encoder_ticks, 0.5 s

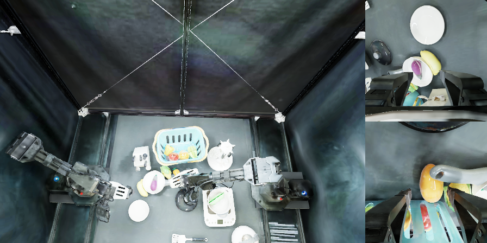R joints 0 23 11 -26 43 -94, 63 10 32, 30 26 -92, -41 90 12, 52. L joints -24 -39 52 13 54 74, -48 239 143, 0 -40 -92, 24 89 -38, 44. Camera -217 14 1241, 44 -1 -90, 2 -100 3
2052,2306,2179,1747,2534,975,52,1771,1607,2645,2194,2662,2887,44

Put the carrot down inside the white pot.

2050,2321,2188,1745,2528,979,0,1771,1607,2645,2194,2662,2887,45
